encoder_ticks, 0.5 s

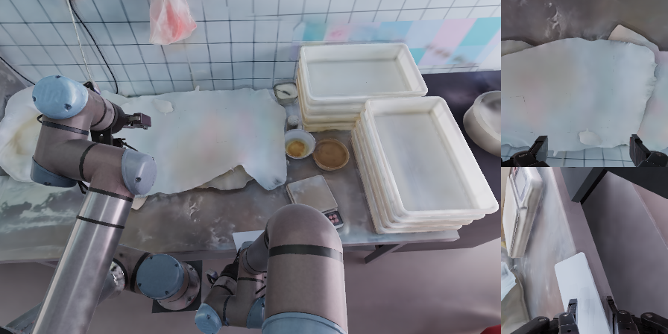R joints 171 -76 153 -145 -140 27, 103 -14 9, 72 -34 -60, -54 25 -80, 33. L joints 73 -127 113 -103 -81 -15, 370 293 420, 49 2 -87, -2 100 1, 88. Camera -143 -32 1041, 50 -1 -86, -5 -100 -1
3996,1178,3785,401,459,2360,33,2875,602,3334,877,1127,1872,88

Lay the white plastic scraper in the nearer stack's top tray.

3989,1148,3789,416,456,2348,0,2875,602,3334,877,1127,1872,88
